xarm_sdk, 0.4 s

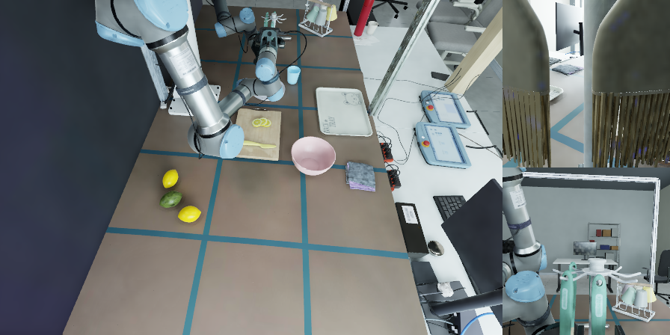R 406 66 366, 5 100 -7, 100 -5 0, 31. L 409 141 132, 46 -81 -36, -87 -50 0, 20. Camera 405 -1138 1005, -4 57 -82, 100 8 1
right.set_servo_cartesian([406.1, 66.3, 365.6, -178.6, -85.7, 85.5])
right.set_gripper_position(305)
left.set_servo_cartesian([408.9, 140.9, 131.9, 179.3, -68.9, -59.4])
left.set_gripper_position(189)

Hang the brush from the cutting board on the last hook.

right.set_servo_cartesian([403.3, 0.9, 410.6, -179.3, -85.6, 86.2])
right.set_gripper_position(306)
left.set_servo_cartesian([408.9, 140.8, 132.0, 179.4, -68.9, -59.5])
left.set_gripper_position(0)
